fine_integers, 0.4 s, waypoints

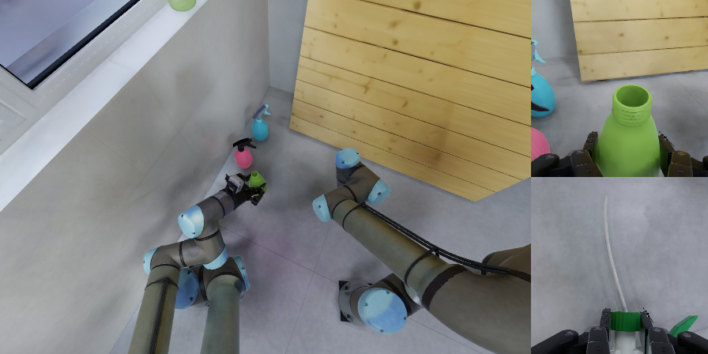R 365 -276 54, -21 -27 -94, -79 62 0, 28. L 376 104 227, 69 -48 -55, -57 -82 0, 56. Camera 59 15 965, 41 7 -91, 9 -99 -4
36518,-27559,5438,12302,-25359,2152,2779,37646,10446,22689,24224,-7565,13091,5620

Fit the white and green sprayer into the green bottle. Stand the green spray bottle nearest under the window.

36999,-23326,8108,13893,-23651,311,36,37681,10416,22621,24213,-7586,13028,1669
